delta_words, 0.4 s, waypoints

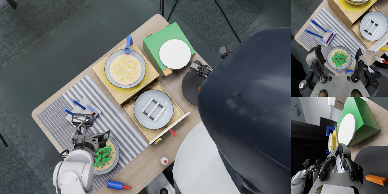R 200 992 343, -78 27 56, 40 91 12, 0. L -192 933 60, 5 82 57, 100 0 -8, 97. Camera 1134, 0 98 20, 100 0 0

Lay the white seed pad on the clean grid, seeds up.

R right 4 down 17 near 10 tipnear 8 cw 11 tipleft 10 open 34 L right 0 open 1
